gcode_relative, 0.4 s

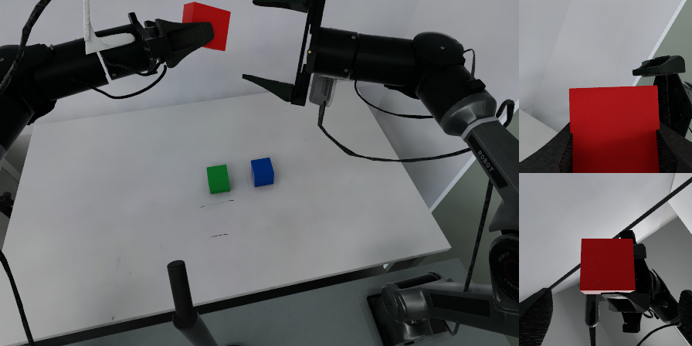R 288 -88 448, 41 91 3, -55 27 -79, 93. L 314 -11 452, 31 -95 -4, -84 -29 46, 47. Camera -107 -14 700, 58 -11 -81, -19 -98 -1

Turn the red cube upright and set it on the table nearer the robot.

T1 G91 G1 X0.0 Y0.0 Z0.0 A0.0 B0.0 C0.0 S93.6
T2 G91 G1 X0.4 Y0.1 Z-0.1 A0.1 B0.0 C0.1 S1.4
